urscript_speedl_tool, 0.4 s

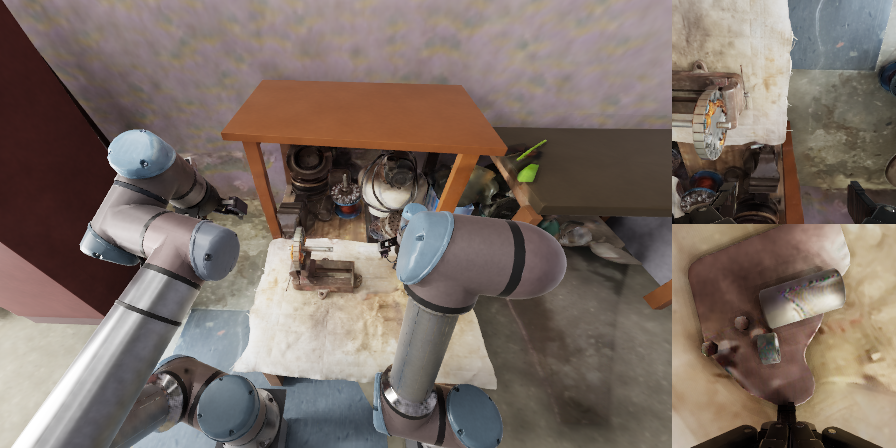R 242 881 612, -1 100 1, -54 0 -84, 0. L -292 473 496, 0 87 49, -100 -1 1, 87. Camera 895, -1 71 70, 100 1 0

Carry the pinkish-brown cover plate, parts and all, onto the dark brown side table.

speedl(in_tool([0.008, 0.000, 0.000, 0.00, 0.00, 0.00]), a=5) # right
rq_move(254) # right
speedl(in_tool([0.000, 0.000, 0.000, 0.00, 0.00, 0.00]), a=5) # left
rq_move(0) # left
